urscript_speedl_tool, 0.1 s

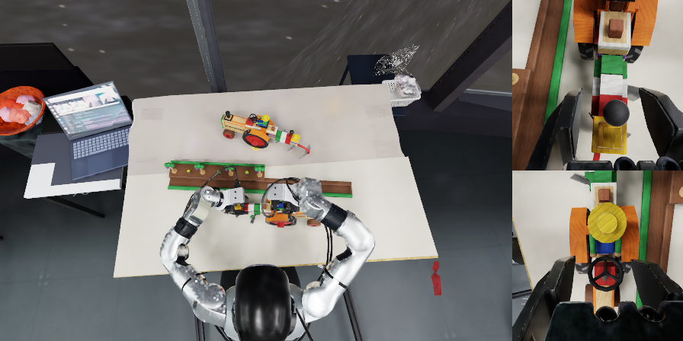R 79 839 217, -31 95 1, 8 1 100, 50. L -53 902 227, 72 69 0, 0 0 -100, 47. Camera 1031, -2 93 37, 100 2 0

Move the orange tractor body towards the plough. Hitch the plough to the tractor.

speedl(in_tool([-0.016, 0.008, -0.015, -0.03, -0.03, 0.01]), a=5) # right
rq_move(90) # right
speedl(in_tool([0.069, 0.002, -0.041, 0.12, 0.18, -0.02]), a=5) # left
rq_move(135) # left
